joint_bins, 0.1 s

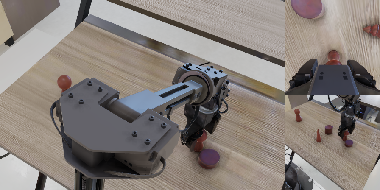R joints -6 15 17 2 58 -81, 320 -39 47, -1 -1 -100, 96 -29 -1, 50. Camera -27 -108 585, 55 31 -78, 49 -87 0

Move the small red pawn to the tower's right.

128 129 129 127 127 128 222
